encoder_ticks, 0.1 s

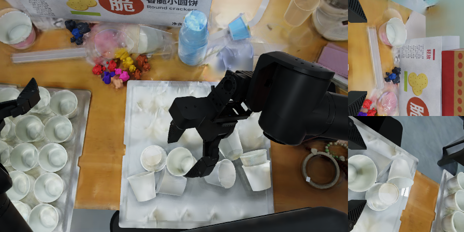R joints -35 -42 58 -131 -13 62 69, 234 5 77, -37 49 -79, 93 27 -26, 86. L joints 1 10 23 -132 -26 67 -62, 476 344 135, 77 -23 -60, -27 -96 2, 108. Camera 159 34 798, 24 -4 -97, -18 -98 0
1644,1569,2706,553,1898,2758,2829,86,2063,2166,2306,549,1754,2805,1340,108

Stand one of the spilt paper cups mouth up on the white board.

1657,1581,2723,563,1909,2750,2815,84,2063,2166,2306,549,1754,2805,1340,108
